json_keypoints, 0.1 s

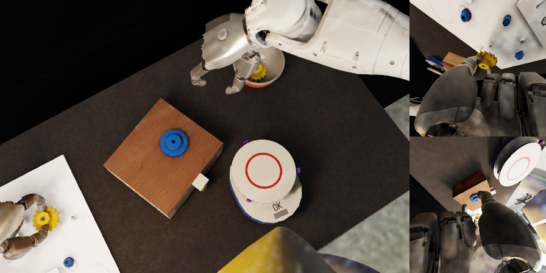R 510 -166 196, -11 13 -98, -77 -64 0, 43, tips -47 -67 197, -43 -120 200, -22 -78 99, -2 -81 93, 16 -87 81. L 468 276 90, -7 -31 -95, 99 -17 -2, 24, tips -43 79 189, -42 117 196, -20 79 100, 0 81 94, 18 85 83. Camera 222 31 955, 26 -15 -95, -50 -86 0
{"right": {"points": [523.5, -181.6, 314.4, 533.9, -145.8, 196.1, 485.9, -186.1, 196.3], "thumb": [-46.9, -67.4, 197.0], "index": [-43.4, -120.4, 200.2], "middle": [-21.8, -77.9, 99.2], "ring": [-1.6, -80.8, 93.0], "little": [16.4, -87.2, 81.1]}, "left": {"points": [476.2, 314.1, 204.1, 489.3, 272.5, 90.1, 446.0, 280.1, 90.8], "thumb": [-42.7, 79.2, 189.5], "index": [-41.8, 117.4, 196.0], "middle": [-19.6, 78.6, 100.1], "ring": [-0.1, 80.8, 93.8], "little": [18.2, 85.1, 82.8]}}

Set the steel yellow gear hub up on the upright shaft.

{"right": {"points": [523.8, -181.5, 314.6, 534.9, -145.0, 196.3, 485.1, -186.9, 196.6], "thumb": [-46.9, -67.6, 196.9], "index": [-43.3, -120.1, 200.1], "middle": [-21.7, -77.8, 99.3], "little": [16.3, -87.3, 81.0]}, "left": {"points": [475.6, 312.7, 191.3, 476.6, 273.2, 77.6, 456.9, 276.7, 78.0], "thumb": [-42.7, 79.1, 189.5], "index": [-41.7, 117.3, 195.9]}}
